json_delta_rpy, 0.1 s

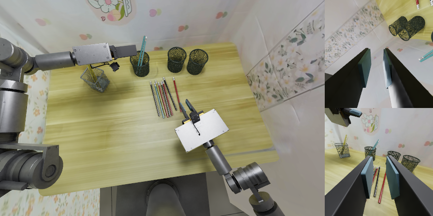R 415 -73 150, 90 41 -14, 42 -90 14, 19. L 562 106 260, 30 -94 -16, 54 31 -78, 19. Camera 251 28 640, 30 -4 -95, -2 -100 3

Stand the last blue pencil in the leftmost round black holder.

{"right": {"position": {"x": 2.5, "y": 6.2, "z": -7.8}, "rotation": {"roll": 0.4, "pitch": 2.2, "yaw": -0.2}}}
